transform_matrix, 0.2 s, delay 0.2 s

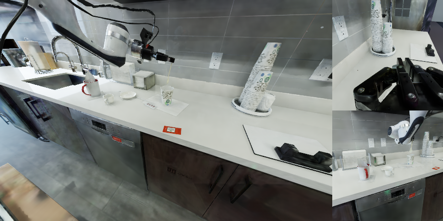R 773 -226 282, 30 -93 -21, -95 -31 1, 11. Camera 162 -456 359, 78 32 -53, 40 -91 4
matrix: 0.073 -0.952 0.297 0.773 -0.195 -0.306 -0.932 -0.226 0.978 0.010 -0.208 0.282; gripper: 0.011

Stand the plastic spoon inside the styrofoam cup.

matrix: 0.064 -0.955 0.289 0.777 -0.179 -0.295 -0.938 -0.226 0.982 0.008 -0.190 0.285; gripper: 0.000
